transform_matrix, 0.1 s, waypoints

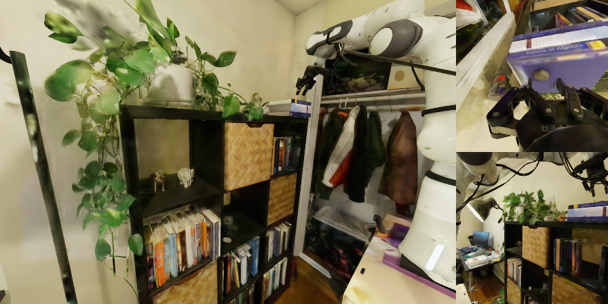R 630 -369 153, 46 -15 -87, 23 97 -4, 56. Camera 66 683 -46, 77 -61 -19, -61 -79 2
matrix: -0.856 0.234 0.461 0.630 0.186 0.971 -0.147 -0.369 -0.483 -0.040 -0.875 0.153; gripper: 0.056

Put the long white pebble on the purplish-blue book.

matrix: -0.841 0.194 0.505 0.571 0.104 0.974 -0.200 -0.343 -0.531 -0.116 -0.839 0.154
